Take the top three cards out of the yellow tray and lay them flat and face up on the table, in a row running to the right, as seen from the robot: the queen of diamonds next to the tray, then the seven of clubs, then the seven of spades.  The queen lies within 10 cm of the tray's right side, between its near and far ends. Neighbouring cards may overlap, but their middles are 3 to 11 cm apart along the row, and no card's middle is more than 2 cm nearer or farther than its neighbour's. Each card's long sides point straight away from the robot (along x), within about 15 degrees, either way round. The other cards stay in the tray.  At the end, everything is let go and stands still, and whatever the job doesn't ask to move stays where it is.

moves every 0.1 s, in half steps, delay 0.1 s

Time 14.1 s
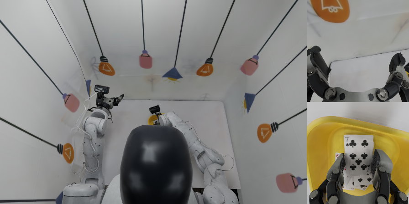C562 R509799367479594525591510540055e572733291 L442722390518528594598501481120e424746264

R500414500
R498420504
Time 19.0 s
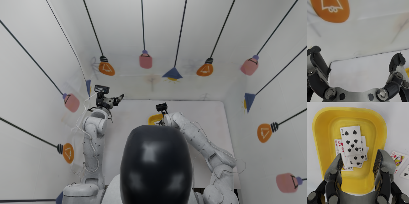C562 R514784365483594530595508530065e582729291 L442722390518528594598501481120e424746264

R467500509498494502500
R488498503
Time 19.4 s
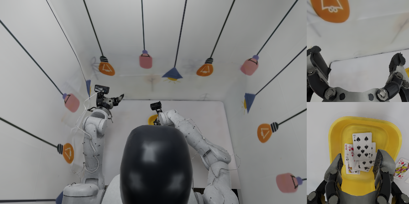C562 R509784366481594529594509532065e578729293 L442722390518528594598501481120e424746264

R502526502504496504500
R504552504510492505500
R512582495506496503500
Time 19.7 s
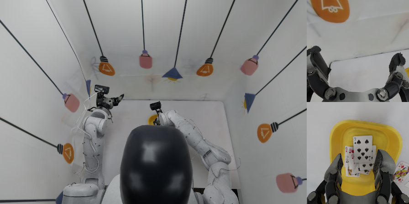C562 R509788367477592533593510536065e579731291 L442722390518528594598501481120e424746264

R509590493502498502500
R505566494
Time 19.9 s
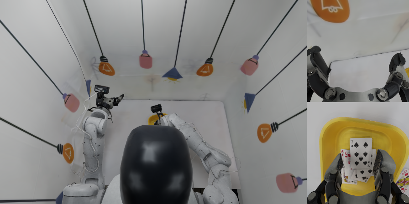C562 R510797367476591534592510537065e579733288 L442722390518528594598501481120e424746264

R500538494
R498512498
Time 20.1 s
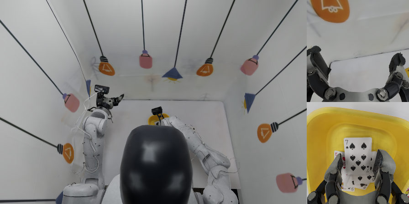C562 R510801367476591534592510537065e578734287 L442722390518528594598501481120e424746264

R500506496
hold
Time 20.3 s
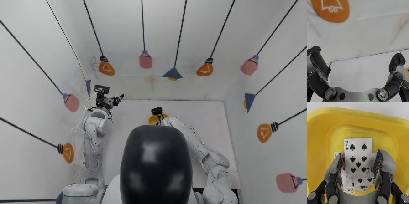C562 R510801366476591534592510537065e578734287 L442722390518528594598501481120e424746264

hold
hold
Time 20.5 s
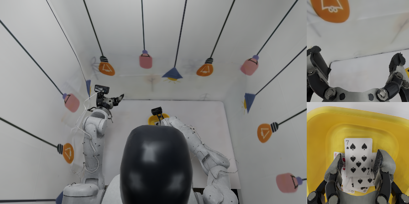C562 R510801366476591534592510537065e578734287 L442722390518528594598501481120e424746264

hold
hold
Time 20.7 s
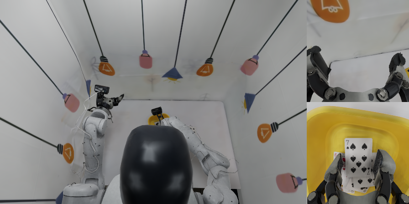C562 R510801366476591534592510537065e578734287 L442722390518528594598501481120e424746264

hold
R500500500500500500483
R500500500500500500483
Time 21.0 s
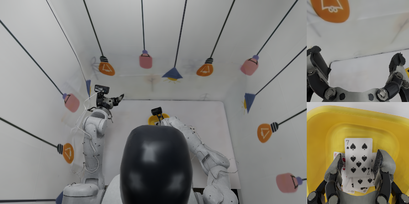C562 R510801366476591534592510537059e578734287 L442722390518528594598501481120e424746264

R500500500500500500489
R500500500500500500494
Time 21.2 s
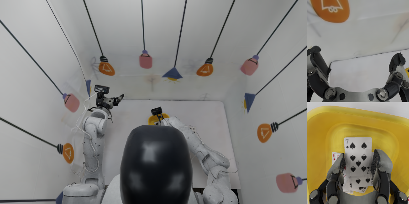C562 R510801366476591534592510537054e578734287 L442722390518528594598501481120e424746264

R500500500500500500494
R500500500500500500494
R500484498500500500504
R498468496
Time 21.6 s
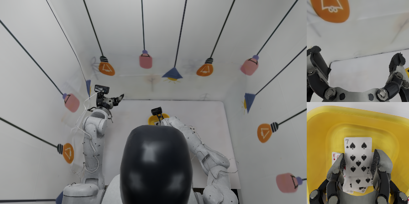C562 R510801366476591533592510537054e578734287 L442722390518528594598501481120e424746264

R498436498
R498412500
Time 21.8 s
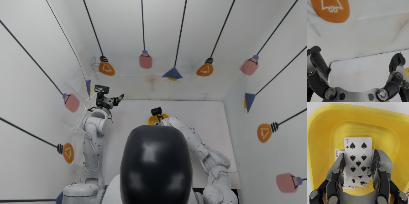C562 R510794364477592532592510537054e580733288 L442722390518528594598501481120e424746264

R499418506
R500438506
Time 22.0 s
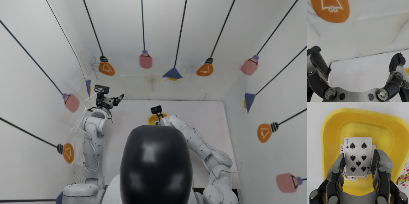C562 R509788364477591533592510537054e581731289 L442722390518528594598501481120e424746264

R502468504
R500484506
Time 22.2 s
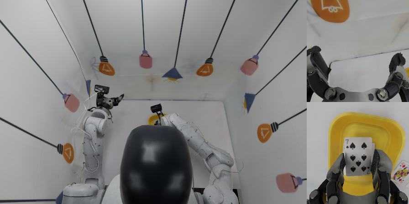C562 R509784364476591533592510538054e582730290 L442722390518528594598501481120e424746264

R502494504
R502494506
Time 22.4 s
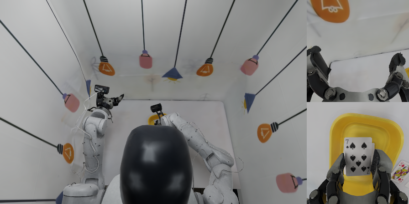C562 R509784364477591533592510537054e582730290 L442722390518528594598501481120e424746264

R502494506
R500494506
R502496504
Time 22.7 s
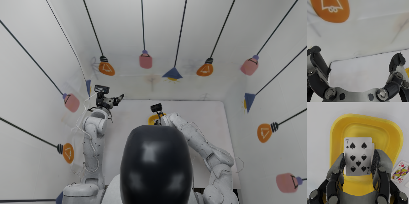C562 R510784364476591534592510537054e582730290 L442722390518528594598501481120e424746264

hold
hold
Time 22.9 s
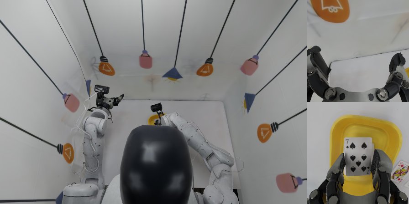C562 R510784365476591534592510537054e582730290 L442722390518528594598501481120e424746264

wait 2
R526500496502504498500
R554500494502508496500
R597504488503514494500
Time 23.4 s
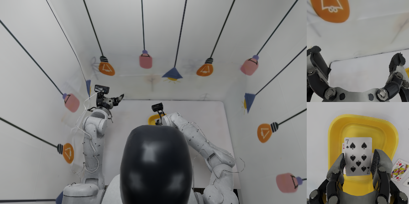C562 R515783364478591535593509534054e586730288 L442722390518528594598501481120e424746264

R627504483507520491500
R641504480509522489500
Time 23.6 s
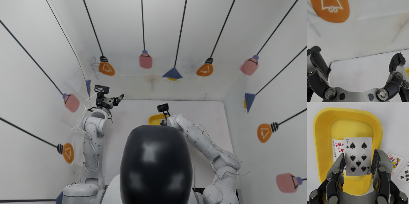C562 R528783363484591539596505528054e593729283 L442722390518528594598501481120e424746264

R639504478507520489500
R639504480507520491500
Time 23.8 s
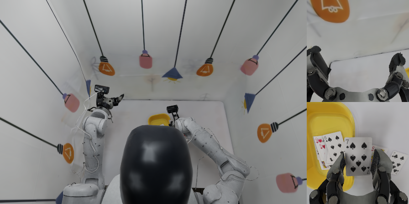C562 R542783362490590543598501521054e601727277 L442722390518528594598501481120e424746264

R641504480507520491500
R641504476507520489500
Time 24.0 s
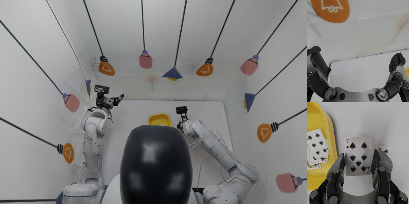C562 R556783360496589546599498513054e608724270 L442722390518528594598501481120e424746264

R641504476507522489500
R633524477505520492500
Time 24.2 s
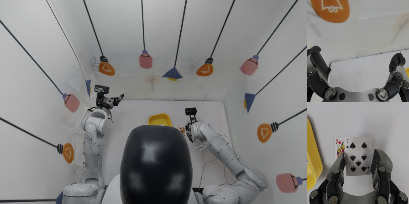C562 R570783359503587549600494505054e613721264 L442722390518528594598501481120e424746264

R625544480505520492500
R577584482501512494500
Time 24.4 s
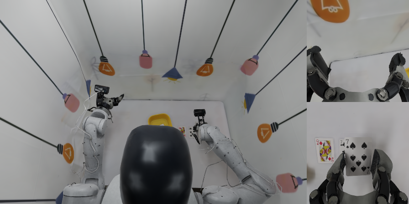C562 R585788357510585552600491497054e616719258 L442722390518528594598501481120e424746264

R531612487
R499592488e471544494
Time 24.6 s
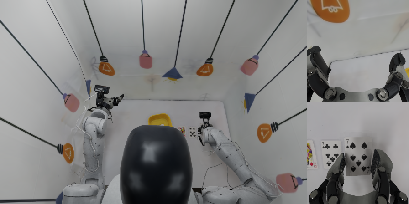C562 R588796357511585552599490496054e615721257 L442722390518528594598501481120e424746264

R495558488e477532494
R496524496
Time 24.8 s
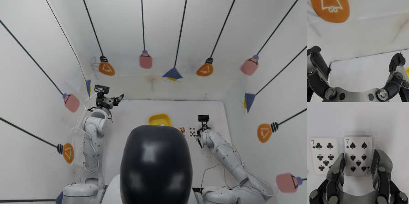C562 R587802356511586551599490496054e613724256 L442722390518528594598501481120e424746264

R498508498
hold
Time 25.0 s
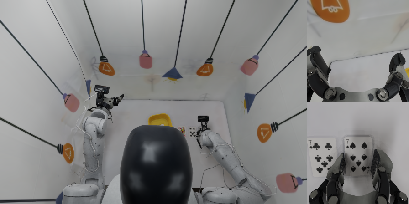C562 R587803356511586550599490496054e613725256 L442722390518528594598501481120e424746264

hold
R498502498
R498502498
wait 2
R498498500500500500522
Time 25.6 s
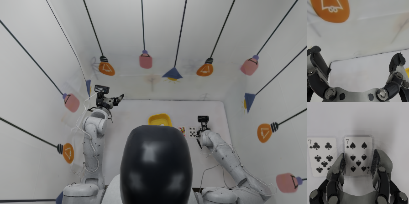C562 R587803356510586550599490496057e613725256 L442722390518528594598501481120e424746264

R498492500500500500522
R498480500500500500515
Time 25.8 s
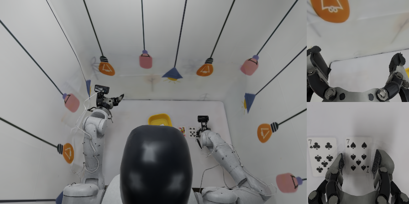C562 R587803356510586550599490497073e613725256 L442722390518528594598501481120e424746264

R502468500
R505436490500500502500
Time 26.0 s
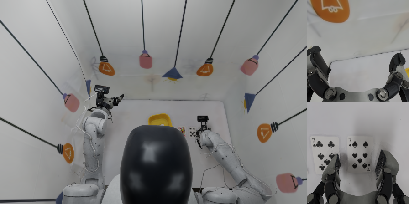C562 R587801355510586550599490497075e614723256 L442722390518528594598501481120e424746264

R502410478500500506500
R505402459503500508500
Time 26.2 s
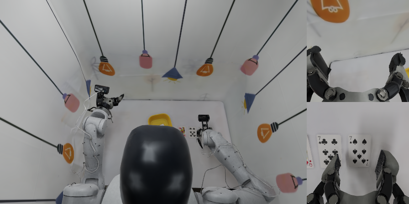C562 R586791353508586550600493497075e617718253 L442722390518528594598501481120e424746264

R501408444501500512500
R502432450501500508500
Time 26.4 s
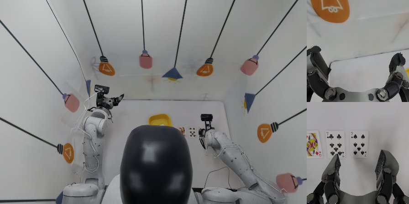C562 R586782348503586550600498496075e622711250 L442722390518528594598501481120e424746264

R505452465500500504500
R502480480
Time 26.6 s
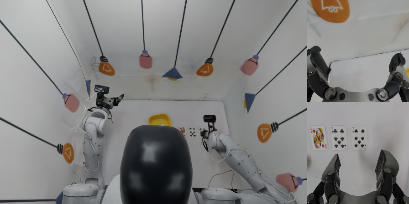C562 R586777344501586551600500497075e625705247 L442722390518528594598501481120e424746264

R505494494
hold
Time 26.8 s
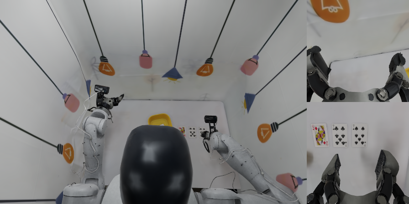C562 R586776344502586551600500497075e625703246 L442722390518528594598501481120e424746264

hold
hold
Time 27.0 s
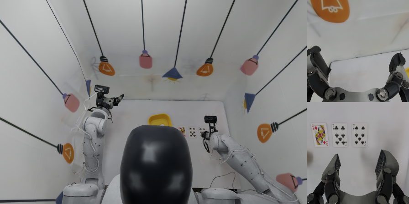C562 R586776344502586551600500497075e625703246 L442722390518528594598501481120e424746264

hold
hold
